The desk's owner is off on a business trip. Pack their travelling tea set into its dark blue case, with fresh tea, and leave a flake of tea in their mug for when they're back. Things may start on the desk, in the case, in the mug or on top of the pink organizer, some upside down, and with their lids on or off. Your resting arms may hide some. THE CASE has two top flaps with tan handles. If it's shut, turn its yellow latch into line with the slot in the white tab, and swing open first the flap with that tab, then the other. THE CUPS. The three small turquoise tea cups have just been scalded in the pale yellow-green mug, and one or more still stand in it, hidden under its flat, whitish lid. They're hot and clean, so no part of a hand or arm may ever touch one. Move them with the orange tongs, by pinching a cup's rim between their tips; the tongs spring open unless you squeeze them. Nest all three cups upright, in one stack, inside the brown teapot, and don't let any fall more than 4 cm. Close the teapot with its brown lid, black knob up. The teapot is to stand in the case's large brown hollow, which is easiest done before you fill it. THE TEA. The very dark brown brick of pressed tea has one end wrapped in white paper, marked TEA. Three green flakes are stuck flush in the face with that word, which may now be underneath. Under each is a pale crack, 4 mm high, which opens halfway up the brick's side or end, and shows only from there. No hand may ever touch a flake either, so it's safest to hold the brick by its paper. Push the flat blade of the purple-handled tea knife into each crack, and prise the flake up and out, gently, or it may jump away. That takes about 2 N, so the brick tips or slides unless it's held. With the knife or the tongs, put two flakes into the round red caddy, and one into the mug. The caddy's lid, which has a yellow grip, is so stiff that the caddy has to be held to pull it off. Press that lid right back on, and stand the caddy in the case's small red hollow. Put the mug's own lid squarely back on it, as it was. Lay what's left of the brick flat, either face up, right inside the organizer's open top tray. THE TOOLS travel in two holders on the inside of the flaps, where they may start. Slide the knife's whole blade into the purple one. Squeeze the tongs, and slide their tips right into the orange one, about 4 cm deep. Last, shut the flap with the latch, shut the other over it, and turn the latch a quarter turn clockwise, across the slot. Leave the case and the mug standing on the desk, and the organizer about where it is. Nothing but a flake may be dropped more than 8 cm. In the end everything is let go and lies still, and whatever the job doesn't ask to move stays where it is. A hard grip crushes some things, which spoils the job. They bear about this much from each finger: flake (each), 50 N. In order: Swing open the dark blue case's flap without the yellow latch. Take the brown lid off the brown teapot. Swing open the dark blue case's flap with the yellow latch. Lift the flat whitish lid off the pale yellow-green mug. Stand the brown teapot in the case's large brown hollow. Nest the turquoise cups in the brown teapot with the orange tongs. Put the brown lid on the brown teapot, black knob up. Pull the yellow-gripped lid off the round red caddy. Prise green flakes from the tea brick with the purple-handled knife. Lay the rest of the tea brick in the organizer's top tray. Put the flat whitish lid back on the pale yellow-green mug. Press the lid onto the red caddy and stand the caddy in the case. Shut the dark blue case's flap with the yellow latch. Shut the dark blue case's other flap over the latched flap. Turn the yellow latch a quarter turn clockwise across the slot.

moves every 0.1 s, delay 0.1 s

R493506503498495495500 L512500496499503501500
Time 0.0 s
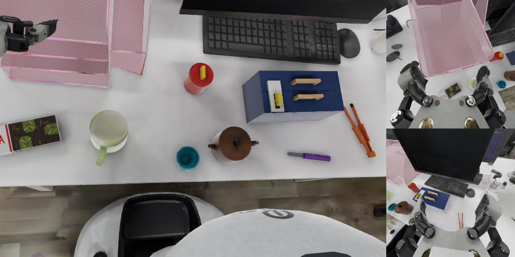C571 R660639317460524589591502540121e651652197 L464639331520561576597499475120e443644217

R486512507497490490500 L525500491498507503500
R484513508496490489500 L533499488498509504500e482482498
R486511507497491491500 L535499488498509504500e477477498
R487510506497491491500e519486503 L534502487497510505500
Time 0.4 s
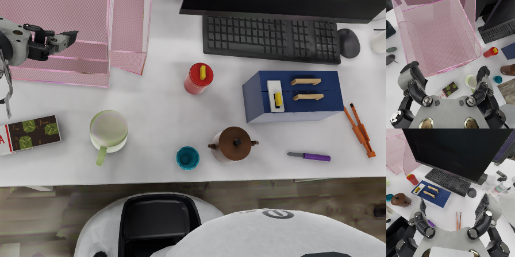C571 R654643320453533582585491553121e656649199 L475639327525564572594502465120e440640217

R493506504498495495500e516486499 L522501492498507502500
R493506502498496496492 L521500493498506502500e486482504
R493509503498496495492 L529501489498508504500e482476507
R491508504498494494495 L534502487498510505500
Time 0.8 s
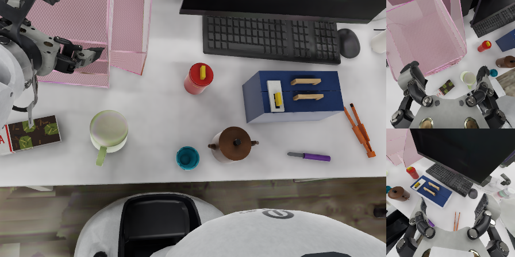C571 R652646321450539578581487558116e661645200 L485639324530568567590503457120e435635219

R494504503499496496500e514486500 L523501492498506503500
R493505504498495495492e517482501 L523501492498506503485e491484511
R490512503496493492492 L530502489498509503485e490481515
R488512505497492492495 L534503487498510504490
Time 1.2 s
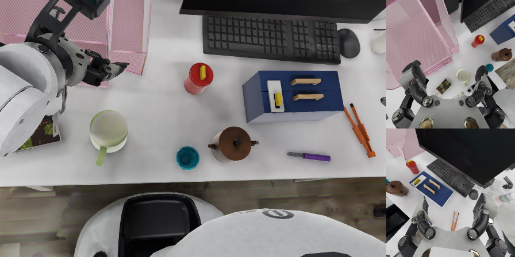C571 R649648323448544573575482564109e666641201 L496640320534571562585506447111e431629223

R492506504498495495500 L523501493499506503500
R493504504499496496493e514482503 L524501493499506502488e498491516
R492506504498495494493e517478504 L530504490498508503489e500491521
R491511502496493493495 L534505487498510504493
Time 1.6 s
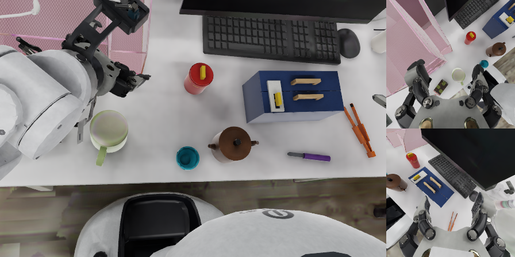C571 R645650324446550568568478570102e670636204 L507642316537575556579507439098e431626230

R494507502498496496500 L523502492499507502500
R494506503499496495491 L524503492499507502488e503494518
R491508504498494494492e515478510 L529507490498508504489e506493525
R489508505498492493495e518471513 L533508488497510504493
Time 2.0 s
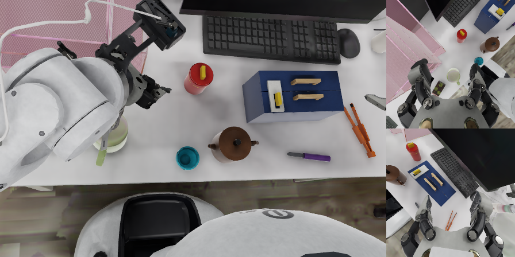C571 R642654325446556562561475575094e674631208 L518644312539578549571509430087e433626239

R494509502497495494500 L522504493498506502500
R493508502497496495492 L522506493499506502488
R491509504497494494492 L527510491498508503489e509493523
R490509505498493493495 L534512488497510503493e511490528
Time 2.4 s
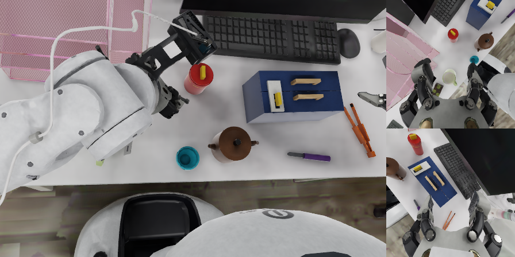C571 R638657327446563556552473581086e679623212 L529648308541581542563509423077e438627247

R494505503499496495500e508479511 L520507494499506503500
R493506503498495495492e509475513 L521508493499506503490
R491510503497493492492 L526513491498508504490e515495523
R492510504497494493495 L527513490497508503494e513490523
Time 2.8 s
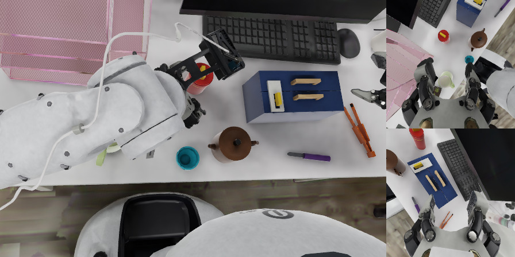C571 R635659328447569550543471585079e683614218 L539652305541584536554509416067e442625256

R490509505497493493491 L524513492498508503489
R489510506497492491492 L527516491498509503490
R490510505498492491495 L526516491498508503494
R490511504497492491495 L522515492498507503494e515489519
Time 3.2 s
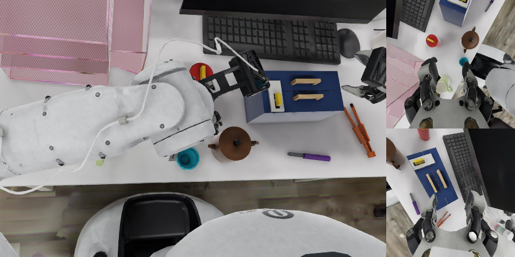C571 R631663330450576542531470590069e684602229 L550658301542587528543508410055e449624264

R489513504496491490495 L519514493498507503495e512484519
R485515506495489488494 L518516495499507504494
R484518507495488487500 L521517493498507503500
R483518507495487486500 L521518493498507503500
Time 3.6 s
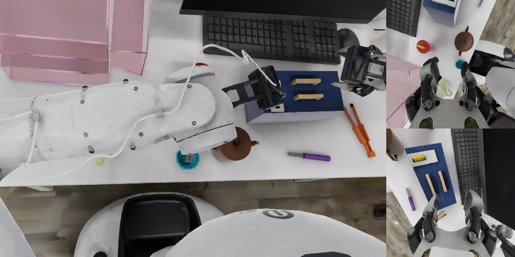C571 R625668333457585532513471595062e681586243 L559665298540589521533507406048e456622271

R483517507495487486500 L519517494498507503500e517492514
R489510504497493492500 L520519493498507503500e518490515
R496505501499498498500 L518520495499507503500
R501502500 L516518495498507503500
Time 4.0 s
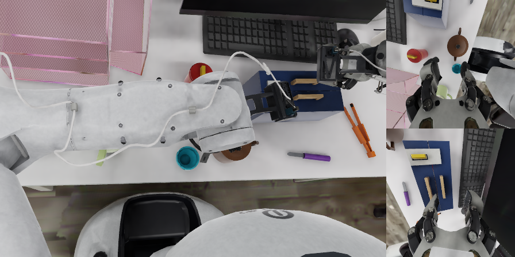C571 R620673335466591523497475597061e673577257 L567672295539591514523505403047e463621275

L511514497498505502500
L509511497499504502500
L508510497499503501500e509492507
L507509497499503501500e508490507
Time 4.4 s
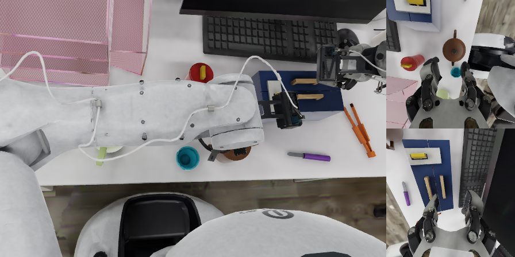C571 R620673335466591523497475597061e673577258 L572678293537592509516503401047e469622278

Re497494502 L504507500
Re496493503 L505505499500502501500
L504505499
L504505499500502501500
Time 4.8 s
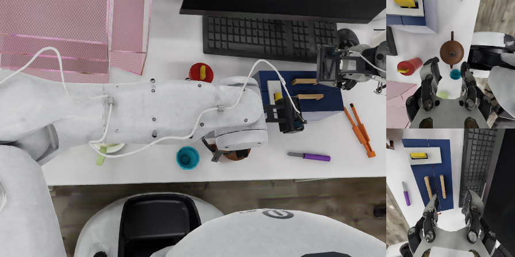C571 R620673335466591523497475597061e673576258 L574680292536593507513503401047e472620279

L504505499e505495504
L504504499499501500500e505494504
L501502501
hold
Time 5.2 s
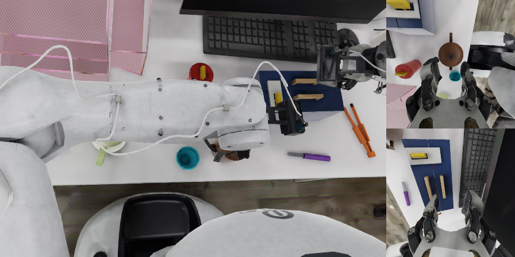C571 R620673335466591523497475597061e672576258 L575682292536593506511502401047e473619280

hold
hold
R498511501 L503508500
R495522502 L506517500
R496525500 L505522498
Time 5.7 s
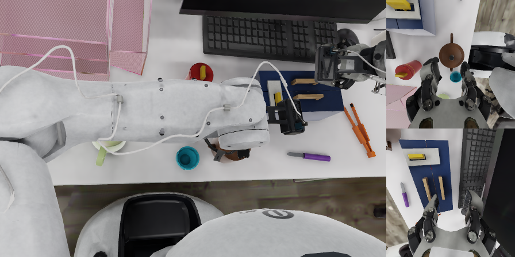C571 R619675336466591524497474597061e672576259 L576684292536593506511502401047e474619280

R497522500 L504522498
R498518502 L504521499
R498516503 L504519499
R498509506 L502511499500500501460
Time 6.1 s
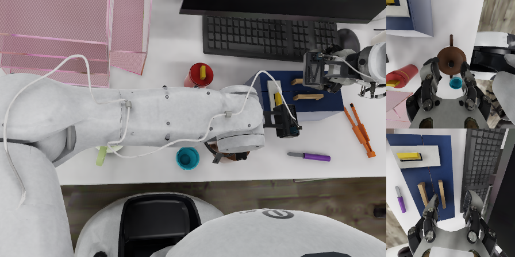C571 R618683337466591523497475597061e669578264 L578692292536593506511502401047e477622280

R499503508 L500504499500500501460
R499501505 L500501499500500500467
R500500503 L499501500500500500487
R500497504 L499501500500500500488
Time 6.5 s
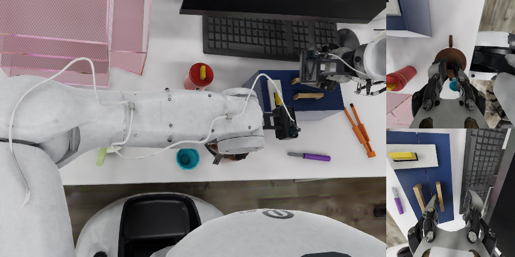C571 R618685338466592522497475597061e668579266 L579694292535593506511502401013e478623279

R500494506 L499501500500500500488
R500491509 L499501500500500500488
R499490511
R499490513
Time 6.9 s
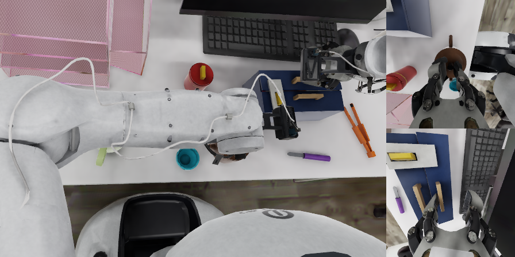C571 R617684339466592521496476597062e667578267 L579694292535593506511502401013e478623279

R499490513
R499491513
R499493513
R500495513
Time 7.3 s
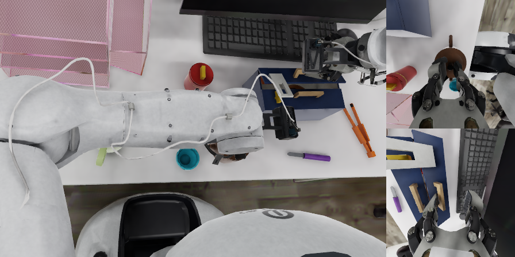C571 R617681343466592522497476597062e665577268 L579694292536593506511502401013e478623279

R500497511
R500499510
R500500509
R500500507
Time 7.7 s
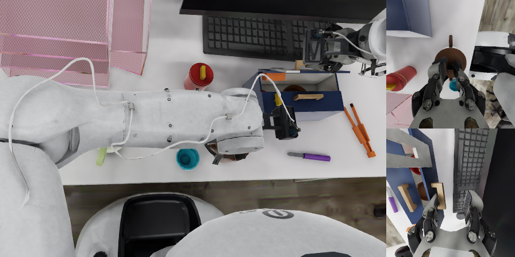C571 R617679347466591523497475597062e663577270 L579694292536593506511502401013e478623279

R500501506
R499501506
R499502506
R499502507
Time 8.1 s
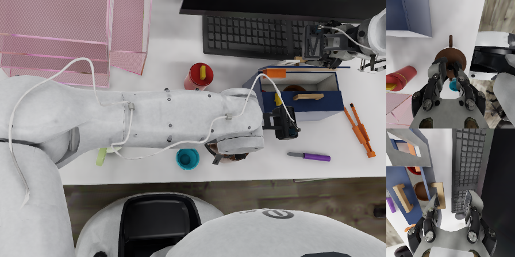C571 R617679350466591522497475597062e662578272 L579694292536593506511502401013e478623279

R500501505
R500501502
hold
hold
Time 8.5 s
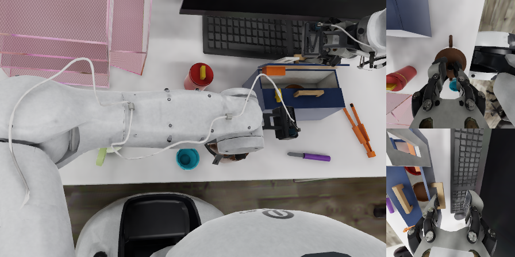C571 R616679351466591522497475597062e661578273 L579694292536593506511502401013e478623279

R500501499 L499489500
R500500497 L499478500
R500500496 L497467505500499499490
R500500497 L494463508501497499490
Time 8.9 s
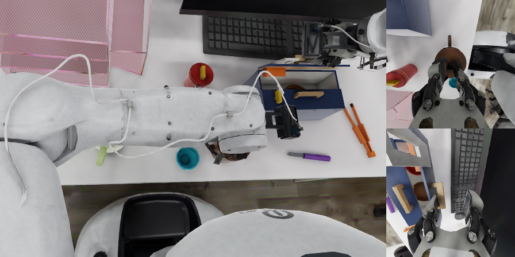C571 R616679350466592522497475597062e661578273 L577689292535594505511501401013e476622280

R500500498 L494468509501497500490
L488475512501498499490
L480478518501497499490
L484485515
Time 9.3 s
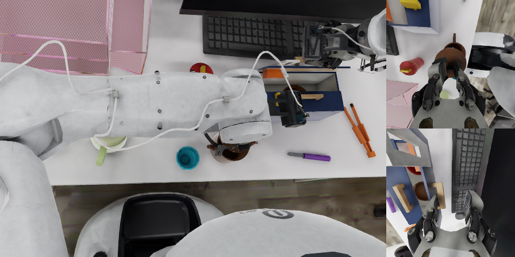C571 R617679349466592522497475597062e662577272 L573678296535593507515502401013e472617281

R500495500 L490493511501498500490
R500489499 L489498509
R503483500 L482507515500498500490
R505482501e500488495 L479514518500496499490e484497494
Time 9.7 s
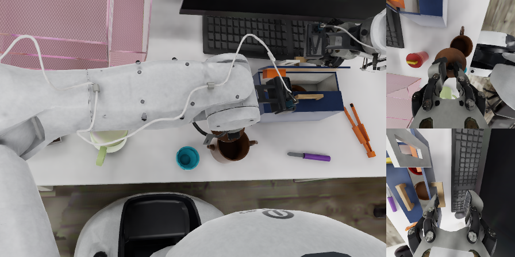C571 R616676349466591523497475597061e663576271 L567677301535593508518502402014e467615280

R505488502e498490497 L484512513500497500490e489497496
R504491495502500500500 L488517509500498501490
R505491488503500500500 L490524510500497500490
R506491485503500500500 L486531510499496500490
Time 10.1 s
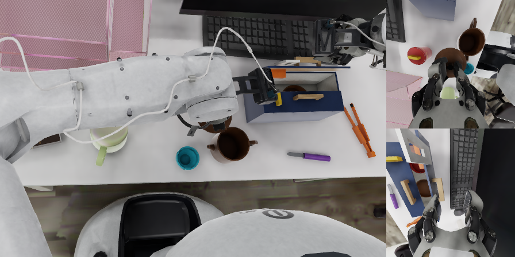C571 R618671348466591524497473596061e664573268 L561683306535593510522503403014e463616278

R504497482506500501500 L489533507500496500490
R503503478507500501500 L492535505500496500490
R502507474506500501500 L495535502499497500490
R500516486507500501500 L497532501499498500490e504519492
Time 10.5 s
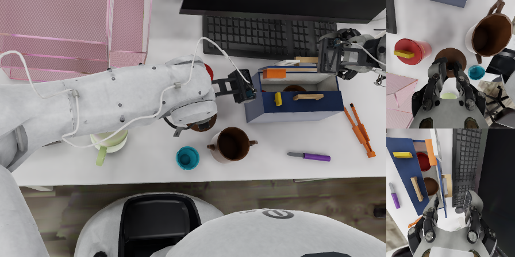C571 R620671341466588532497465594061e672575259 L556697309534593512528503404014e462621275

R499526496507500501500 L499531500499498500490e506519492
R499520497 L501525499
R500510495 L502519499
R499500507501500501500 L502510499
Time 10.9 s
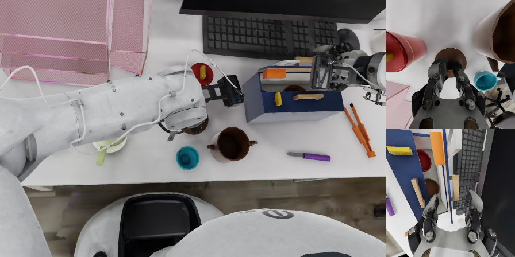C571 R620677339465585539497458591061e675579256 L555709310533593513530502405014e463626272

R499498515504500501500 L502503499
R499498519505500500500 L502499501
R498499517504499500500 L502498501
R498501518504499499488 L502498500
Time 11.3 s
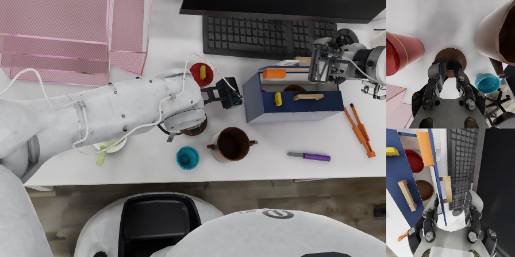C571 R619676345464583543498453588061e673579258 L555711309533594512530502405014e464627272

R499504517504499499488 L502498500
R500503511503499500493 L502499501
R500506507502499500489 L502499500
R500508507502499499490
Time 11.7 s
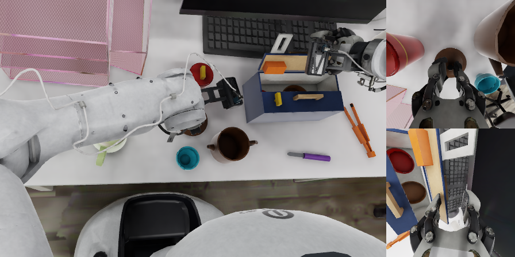C571 R619677351463581547497449586049e671579262 L556711309533593512530502405014e464627272

R500508506502499499494
R500505503
R500505501500500500489
R499506502500500500489
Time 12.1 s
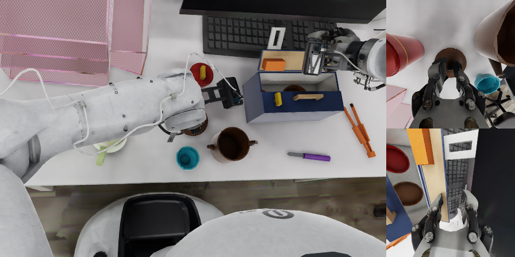C571 R619679353463580548495447585037e670580264 L556711309533593512530502405014e464627272

R499507502500499500494
R500507501
R500507501
R500504501
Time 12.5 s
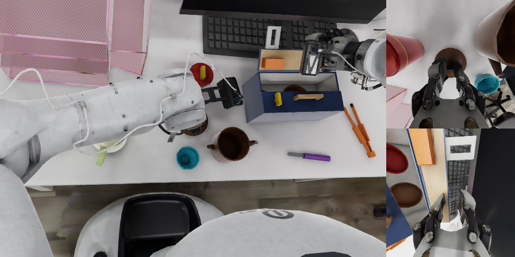C571 R618681353463580548495447584031e669581265 L556711309533593512530502405014e464627272

hold
hold
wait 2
R500490499 L500500500500500500522
R500480499 L500500501500500500522
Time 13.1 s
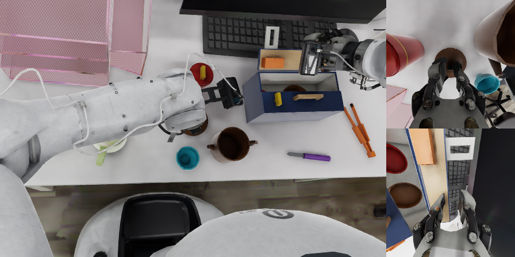C571 R618681353463580548495447585031e669581265 L556711309533593512530502405015e464627272

R500479486495500498500 L500500500500500500517
R500485472490500497500
R499489476492500498500
R500493476492500499495
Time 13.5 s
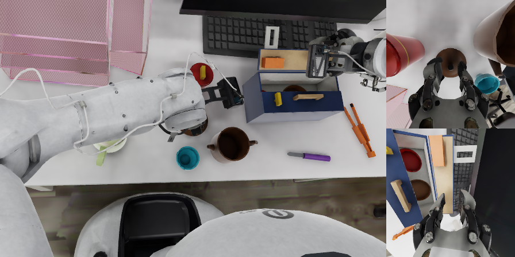C571 R618675345466586539493456590031e671577261 L556710309534593512530502405034e464627272

R501498468489500498495
R500498470490500498500
R500498470490500498500
R500499469490500497500
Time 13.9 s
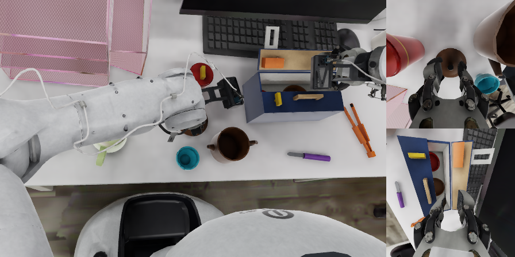C571 R618675334468591526492470595026e672575258 L556710309534593512530502405034e464627272

R500499477492500498500
R500498481493500499500e502499495 L498494500
R501499482494500498500e502498496 L497488500
R499499483495500499500 L497486501
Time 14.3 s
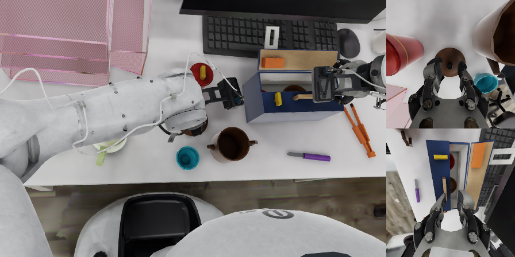C571 R619675323471594515491482598026e673573256 L556709309534593512529502404034e464627272

R500499488496500499500 L498490501
R500500495 L498491501
L498491501
L498492501
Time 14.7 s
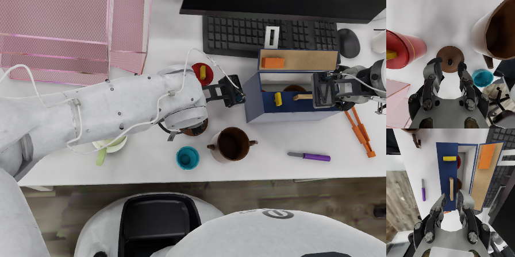C571 R619675320472595511491486599026e673572255 L555705309534593512529502404034e462625272

Re496493501 L498493500
Re496492502 L498493500
L498493501
L498493501
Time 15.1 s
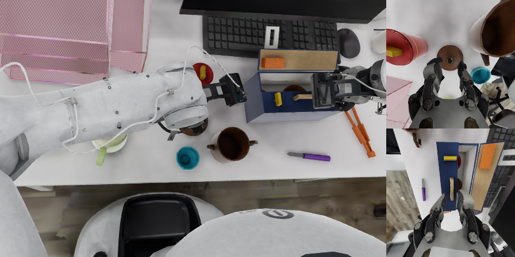C571 R619675319472595511491486599026e672571256 L555702308534593512529502404034e461624273

L498495501
L499497501
hold
hold
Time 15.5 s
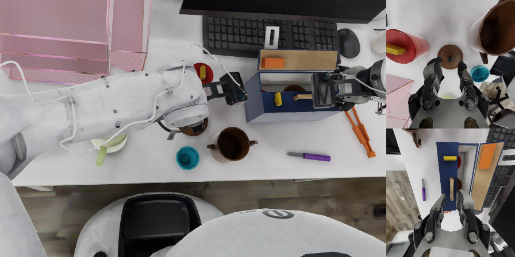C571 R619675319472595511491486599026e672571256 L554701309534593512529502404034e460623273

hold
hold
R498511500 L491491498500500501500
R496522500 L482483496500500503500
R497526498 L478480497500500503506
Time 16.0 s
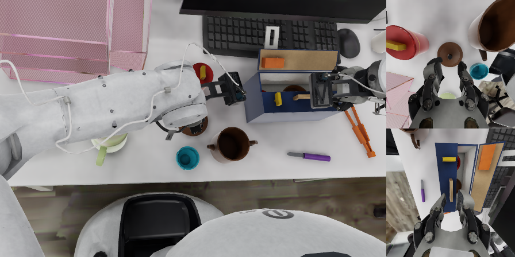C571 R618677320472595511491486599026e671571257 L551699308532594512530502404034e458622272

R497523499 L479480496499501502506
R498519498 L477483496499501502513
R499516497 L477485496500501503510
R500509495 L473486494500500503526
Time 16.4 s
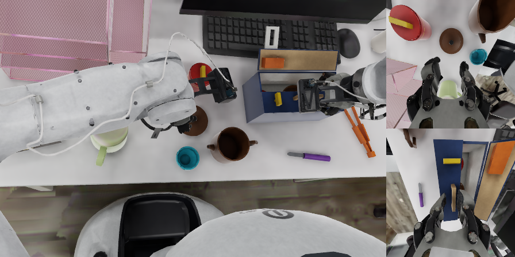C571 R617686319472595511491486599026e670574261 L542692306529595510529502404045e451617270

R501504494 L470486493499501503522
R501502492 L469488494499501503513
R501502493 L469490494500500503524e480493484
R501503494 L467492492499500504522
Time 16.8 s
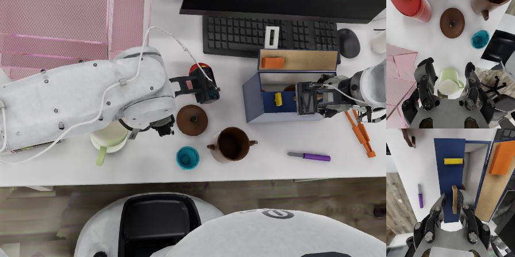C571 R617686319472595512491485598026e670575261 L530686303524597509529502404073e443612265

R501504494 L468494491499501503513
R501502493502500500500 L467496492499501503517
R501500492505500500500 L465497492499500504516
R501498491506500501500 L464497492499500504510
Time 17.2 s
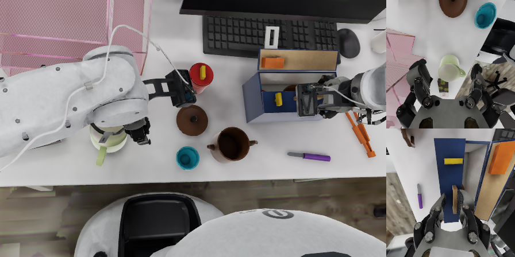C571 R617686319472595516491481598026e672575259 L516684300519598508528502404099e435609257

R501500493503500500500 L478498495
R501499491507500501500 L479500495499500502500
R501497490511500501500 L476500493499501502500
R500497491508500501500 L479500495
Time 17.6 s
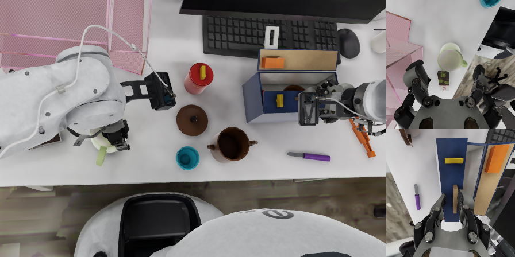C571 R617684317471592527491469595027e677578251 L505683297516599506527502404105e431605251

R500497490509500501500 L492500498
R500497488514500502500e520545448
R499497486516500503500e514523456
R497498486515501503500
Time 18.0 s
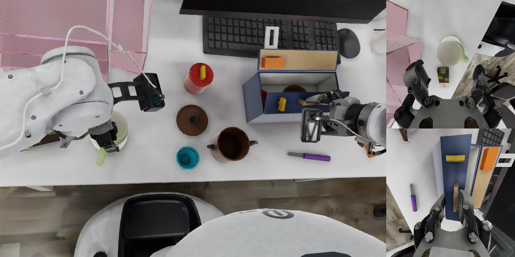C571 R618682315470585544491452587027e683586237 L502683296515599506528502404105e429604248

R500499484513500502500
R502502485510499500500
R502504488508499500500 Le501494503
R501504491504500500500 Le501494503
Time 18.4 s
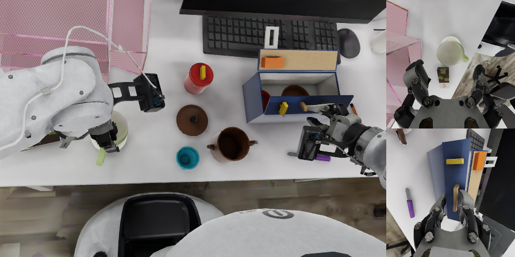C571 R618681311467573560494435576027e683581234 L502683296515599506527502404105e429604248

R501505492503500500500
R501505492505500500500
R501506490506500500500
R501506490506500500500
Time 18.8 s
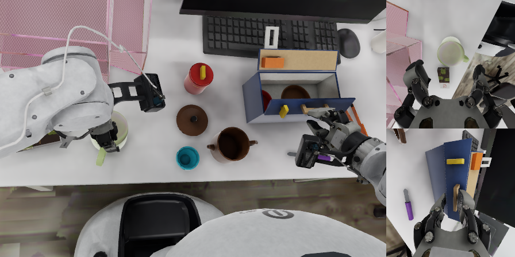C571 R618681309466567566494428569027e683580234 L502683296515599506527502404105e429603249

R501505492
R501505495
R501504496
R501504496
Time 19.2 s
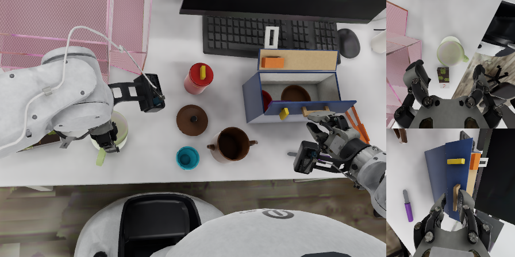C571 R618681308466563570494425566027e683581234 L502683296515599506527502404105e429602249

R501504496
R501504497
R501504497
R501504497
R501504497
R501504497
R501504497
R501504497
R501504497
R501504497
R506498493 L501509500
R512492489 L503518501
R515486491 L503523500
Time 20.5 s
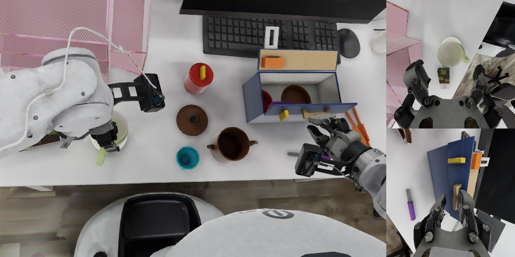C571 R619681306466564569495426567027e682577234 L502685297515599507527502404105e429603249

R514484493499500499500 L503523499
R508481499492500499500 L502521499
R503477506486500498500 L502520499
R498478521486499498489 L501512499499500501460
